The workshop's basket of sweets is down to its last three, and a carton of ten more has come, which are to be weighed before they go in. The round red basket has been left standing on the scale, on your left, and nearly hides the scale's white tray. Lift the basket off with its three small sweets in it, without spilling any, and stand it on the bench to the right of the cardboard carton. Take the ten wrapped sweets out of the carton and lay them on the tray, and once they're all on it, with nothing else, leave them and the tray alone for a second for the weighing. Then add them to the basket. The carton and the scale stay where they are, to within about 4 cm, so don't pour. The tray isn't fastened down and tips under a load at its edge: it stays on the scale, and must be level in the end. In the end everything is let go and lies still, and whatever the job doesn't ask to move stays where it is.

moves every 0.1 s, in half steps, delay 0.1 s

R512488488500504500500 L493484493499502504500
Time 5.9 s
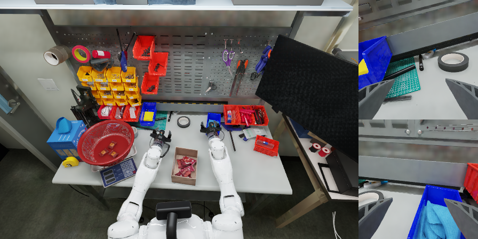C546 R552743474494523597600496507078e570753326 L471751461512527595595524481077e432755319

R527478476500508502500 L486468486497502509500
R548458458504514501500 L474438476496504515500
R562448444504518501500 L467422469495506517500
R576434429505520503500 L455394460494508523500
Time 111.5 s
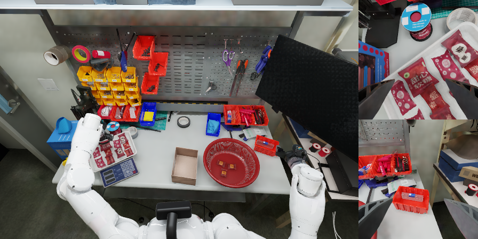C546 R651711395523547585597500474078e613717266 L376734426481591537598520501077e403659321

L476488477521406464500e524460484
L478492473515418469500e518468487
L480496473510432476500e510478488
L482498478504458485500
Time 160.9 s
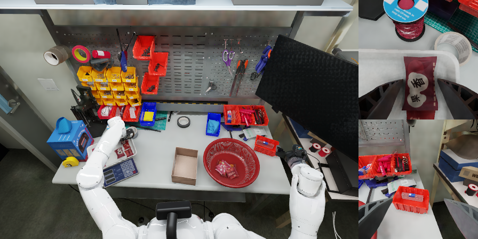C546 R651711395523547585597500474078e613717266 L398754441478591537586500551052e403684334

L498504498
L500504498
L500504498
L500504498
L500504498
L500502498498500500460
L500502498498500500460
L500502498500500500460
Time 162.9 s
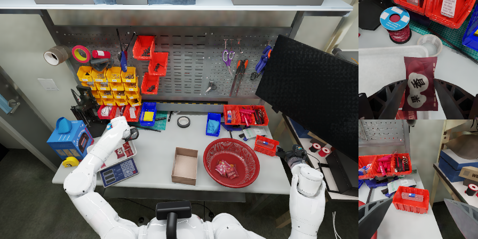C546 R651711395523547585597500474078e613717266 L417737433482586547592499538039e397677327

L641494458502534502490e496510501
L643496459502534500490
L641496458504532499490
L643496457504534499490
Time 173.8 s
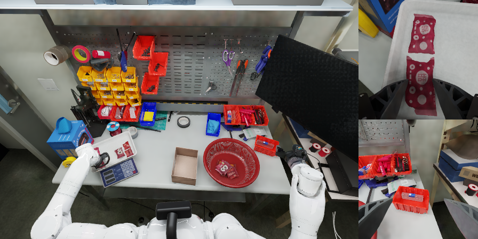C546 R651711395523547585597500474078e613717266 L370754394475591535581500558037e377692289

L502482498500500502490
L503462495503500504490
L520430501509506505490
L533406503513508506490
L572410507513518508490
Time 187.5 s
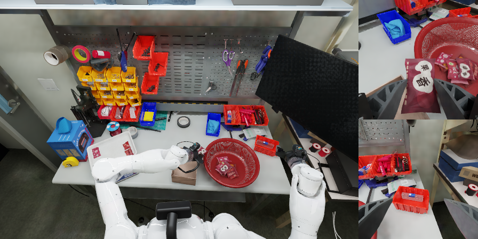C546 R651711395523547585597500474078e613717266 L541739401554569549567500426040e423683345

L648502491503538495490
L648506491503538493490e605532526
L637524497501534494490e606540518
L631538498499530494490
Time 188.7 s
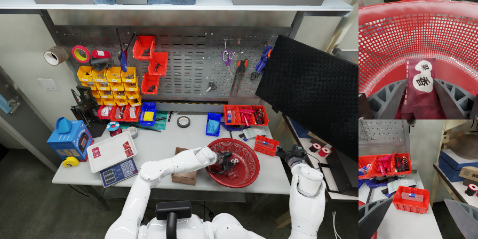C546 R651711395523547585597500474078e613717266 L589767401572564527536499407040e464703349

hold
hold
hold
hold
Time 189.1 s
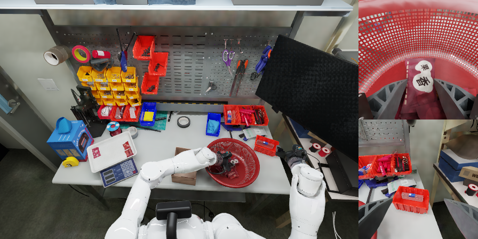C546 R651711395523547585597500474078e613717266 L589768401571565527535500406040e464704349

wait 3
L502498500500500500516
L502498500500500500516
L495480497500500500514
L487462496
L475432496
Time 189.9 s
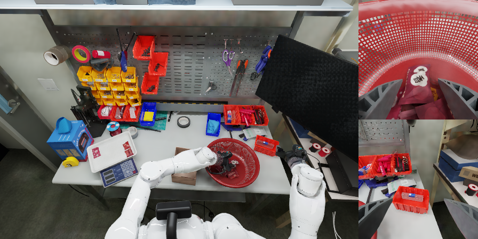C546 R651711395523547585597500474078e613717266 L588765400571565526535499406054e462702350

L463414494500496500500
L437398496500488500500
L416396493500484502500e412474506
L389416499501476504500e401488499
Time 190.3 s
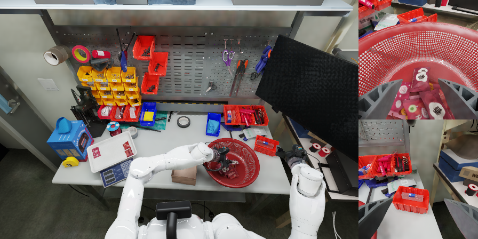C546 R651711395523547585597500474078e613717266 L576747400568566532543500410054e449696351

L376436499499468504500
L363466503497462505500
L361482504497460505500
L357494506495458507500
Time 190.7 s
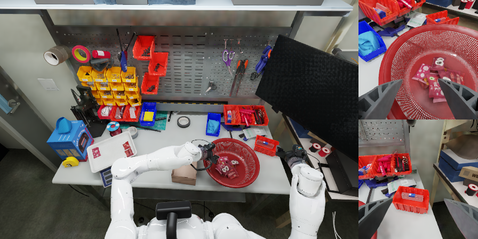C546 R651711395523547585597500474078e613717266 L549739401554569547566500425054e431694349

L360496508495458507500
L360492510495458505500
L358494510495458505500
L356492510495458505500
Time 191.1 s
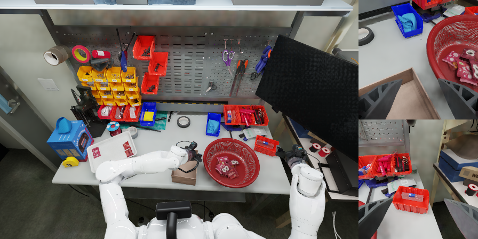C546 R651711395523547585597500474078e613717266 L520739403535574557586500448054e416692344

L356494510492458503500
L356494512494456503500
L354494513494456503500
L356494508492458501500
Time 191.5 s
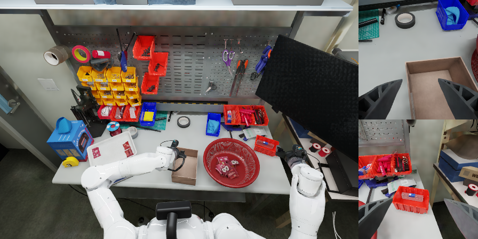C546 R651711395523547585597500474078e613717266 L491738405514578561597500477054e404689336

L354494511492456501500
L354494511492456501500e456472450
L356496510492456501500e460468450
L348494514492454501500
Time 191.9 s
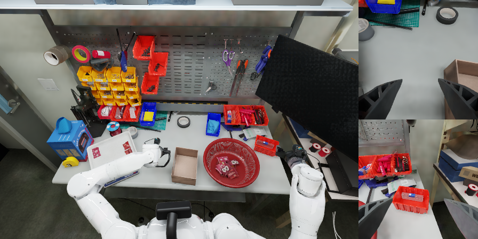C546 R651711395523547585597500474078e613717266 L462738407496582557600500508054e395687327

L350496511492454499500
L354496509493456497500
L360498508493456497500e478486463
L380498507493462497500e485480472
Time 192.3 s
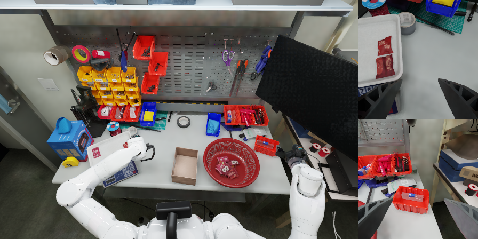C546 R651711395523547585597500474078e613717266 L433737409480585549593500538054e389685320

L396496506494468499500
L424498504496478499500
L446500502498484498500
L474502500498492498500
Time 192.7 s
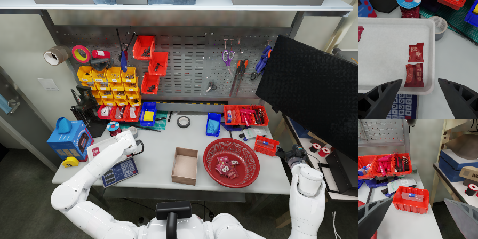C546 R651711395523547585597500474078e613717266 L417737410473586543585500553054e388683316

L490502498e501488496
L497502496e501486496
hold
hold
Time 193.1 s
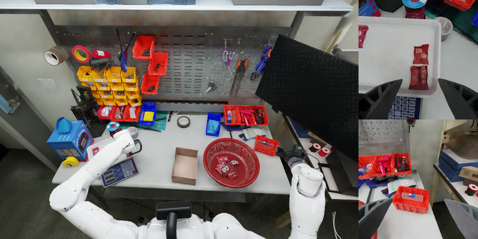C546 R651711395523547585597500474078e613717266 L416737410473587542584500554054e387682315

hold
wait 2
L495514505
L492528511500498502500
L484550517
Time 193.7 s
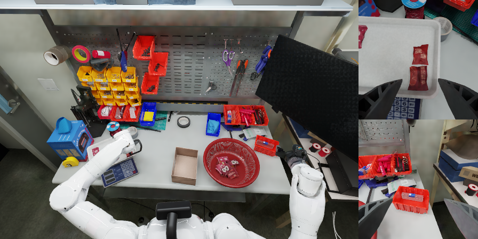C546 R651711395523547585597500474078e613717266 L415739411473586542584500554054e387682316

L485562519498498500500
L489566510e503504504
L496562503e502500502
L496544501
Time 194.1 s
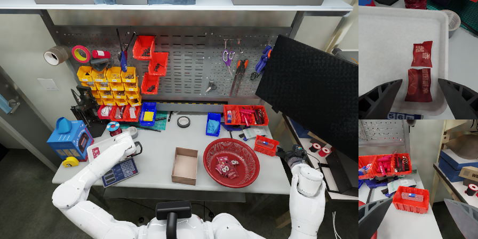C546 R651711395523547585597500474078e613717266 L413751414472587541583500555054e388684317

L500532500
L500518500
L502508498
hold
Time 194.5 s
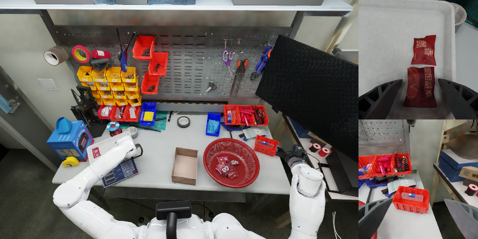C546 R651711395523547585597500474078e613717266 L413754414472587542583500555054e388684317

L502504500
L502504500
L502504498
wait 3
L502502500500500500460
L502502500500500500460
L500502498500500500460
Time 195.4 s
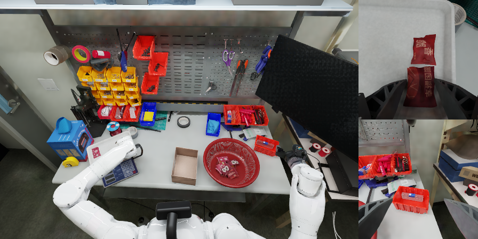C546 R651711395523547585597500474078e613717266 L413754414472586542583500555038e388684317

L500502498500500500463
L500502498500500500464
L498502498500500500464
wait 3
L500480498502500500490
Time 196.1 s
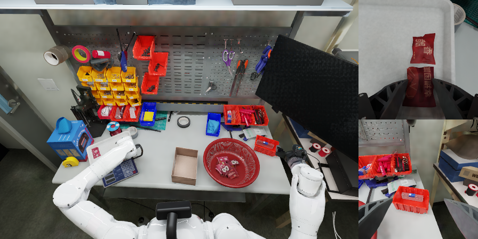C546 R651711395523547585597500474078e613717266 L414754414472586542584500555037e387684316

L503460495504500501490
L519426495510504502490
L536402496515508504490
L578410496517522503490
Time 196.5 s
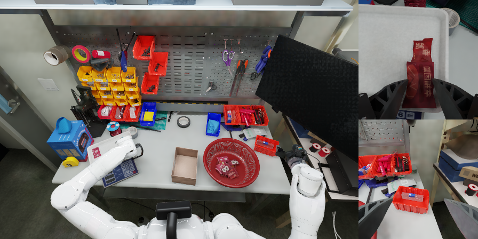C546 R651711395523547585597500474078e613717266 L417745411472584546585500553037e387682315

L613430495517534503490
L639462492512542502490
L645480494510544502490e524474525
L649492493509546503490e529476532
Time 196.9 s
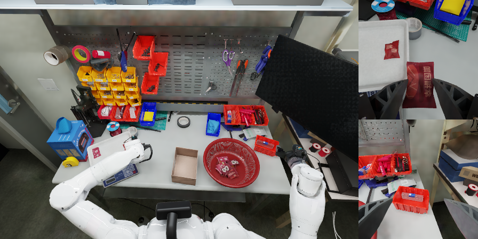C546 R651711395523547585597500474078e613717266 L443737409486580558596497528037e390678318

L645494494509546505490
L646494491509546503490
L650494491508546501490
L650494491510546500490
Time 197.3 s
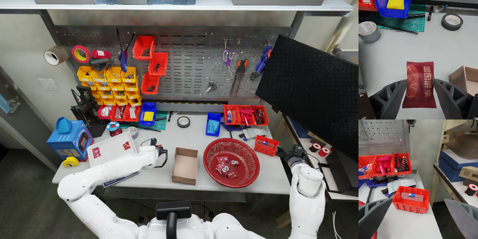C546 R651711395523547585597500474078e613717266 L472738407504577563600498496037e397676325

L648496491510546500490
L648498489508544499490
L648496491508544499490e555522552
L648494491508544499490e557528552
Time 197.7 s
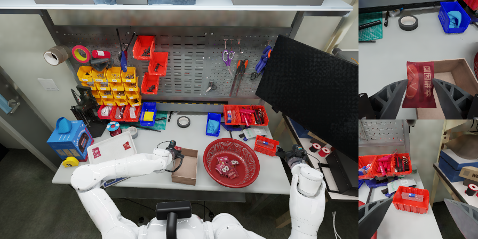C546 R651711395523547585597500474078e613717266 L502738405525574563593500464037e407676335

L652498488505544495490
L650496491507544495490
L647496493507544495490
L646496491505544495490
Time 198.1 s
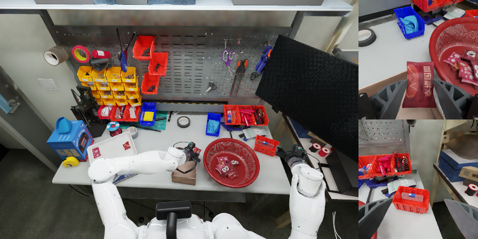C546 R651711395523547585597500474078e613717266 L533739402547570554576499435037e420681344

L645496494505542495490e583534536
L645498494507542495490e590540532
L646502491505540493490
L637516497503536493490
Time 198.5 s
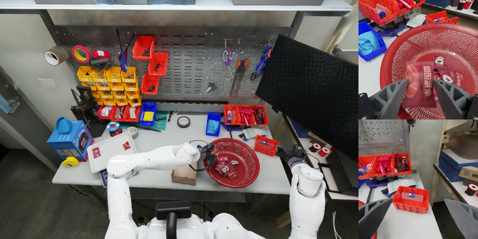C546 R651711395523547585597500474078e613717266 L562740399564567539552500415037e437686349

L630530502503534495490
L601562511502522498490
L579580516502512498490e587556497
L553590518e566562494
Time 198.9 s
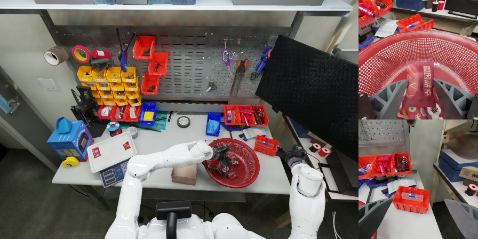C546 R651711395523547585597500474078e613717266 L584751400571564527535501406037e455693351

L541588514
L522566511
L509548507
L503518508
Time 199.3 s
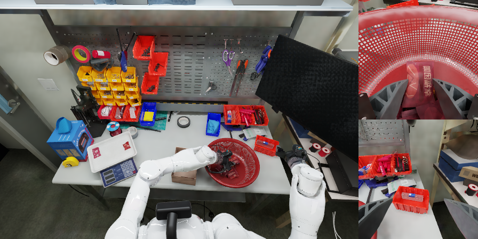C546 R651711395523547585597500474078e613717266 L589766401572564526535499406037e464701350

L501504506
L503494506
L503494506
L503494504
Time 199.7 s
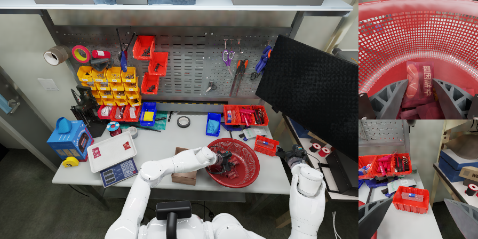C546 R651711395523547585597500474078e613717266 L589767401572564527535499406037e464702349

L501494504
L501494504
L500494502
hold
hold
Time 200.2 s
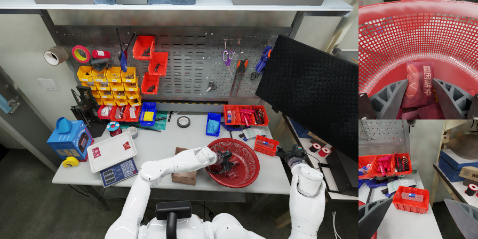C546 R651711395523547585597500474078e613717266 L589766401572564527535500406037e464702349

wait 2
L500500500500500500516
L500500500500500500516
L493480497500500500514
L487460496
